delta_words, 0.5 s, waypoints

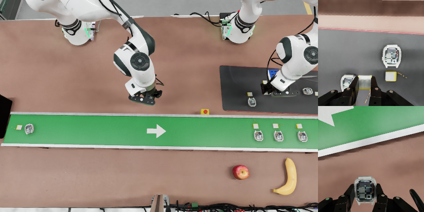R -63 924 379, 2 100 2, -97 2 23, 41. L 583 981 429, 2 100 1, -100 2 -1, 24. Camera 1055, -1 94 33, 100 2 0

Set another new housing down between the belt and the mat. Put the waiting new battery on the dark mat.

R right 83 down 27 away 23 tipnear 1 ccw 6 tipleft 1 close 40 L right 80 up 3 tipnear 1 tipleft 1 close 24
